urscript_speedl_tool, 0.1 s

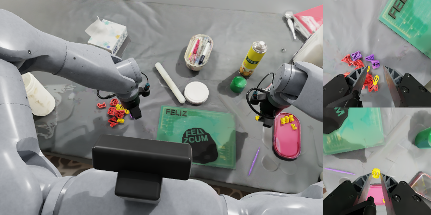R 361 788 330, 0 100 0, 31 0 95, 18. L -114 824 369, 0 100 0, 44 0 -90, 37. Camera 864, 0 90 43, 100 0 0

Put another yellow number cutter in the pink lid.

speedl(in_tool([-0.269, 0.074, 0.064, 0.02, 0.00, 0.47]), a=5) # right
rq_move(207) # right
speedl(in_tool([-0.006, -0.012, -0.001, 0.02, 0.02, -0.02]), a=5) # left
rq_move(140) # left
